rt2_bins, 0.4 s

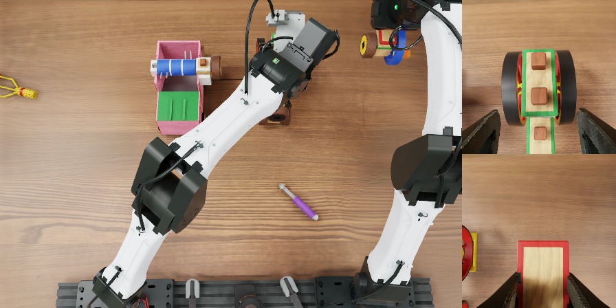R 528 -290 248, 51 -1 -86, -4 -100 -1, 31. L 486 -86 183, 71 -2 -70, -3 -100 0, 56. Camera 20 23 905, 32 0 -95, -2 -100 -1

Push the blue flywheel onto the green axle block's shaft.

0 128 128 128 128 128 128 255 138 125 116 128 128 128 101
